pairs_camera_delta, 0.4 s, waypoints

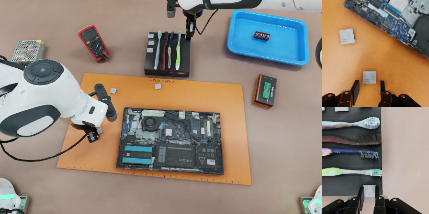R 117 -302 868, 0 43 90, 8 -90 43, 22. L -233 86 721, 0 45 89, 48 78 -39, 39. Camera 709, 0 -43 -90

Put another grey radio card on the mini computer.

R: position x=-2 y=+1 z=+1 rotation rx=-0.1 ry=+0.1 rz=+0.0 grip=-22 | L: position x=+13 y=-5 z=+7 rotation rx=+0.6 ry=-0.1 rz=-0.2 grip=+1
